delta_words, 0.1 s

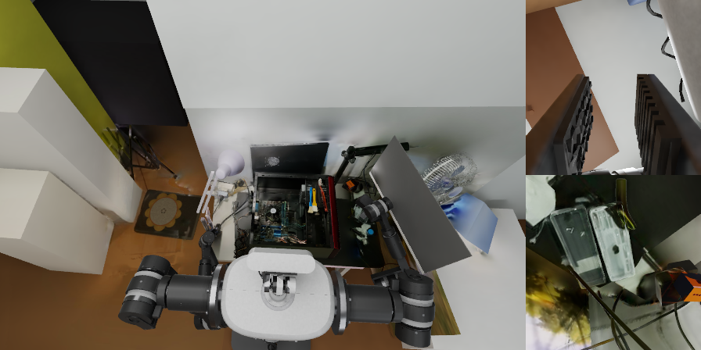R 506 1304 588, 3 95 32, -72 -20 66, 80. L -169 1387 187, 46 18 -87, 85 -38 37, 19. Camera 1492, -1 85 52, 100 1 0

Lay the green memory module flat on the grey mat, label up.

R tipaway 0 L right 53 up 38 away 6 tipaway 1 cw 5 tipright 2 close 1
